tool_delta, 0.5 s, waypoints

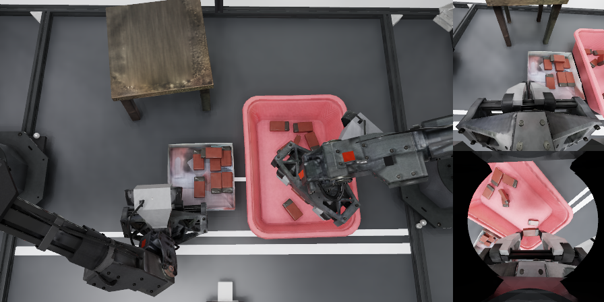R 148 688 129, 0 100 -1, 70 0 -71, 43. L -110 741 140, -4 66 75, 100 0 6, 2. Camera 795, 1 96 29, 100 -1 0

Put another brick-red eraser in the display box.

R428360499499493432489 L500500500500500500498
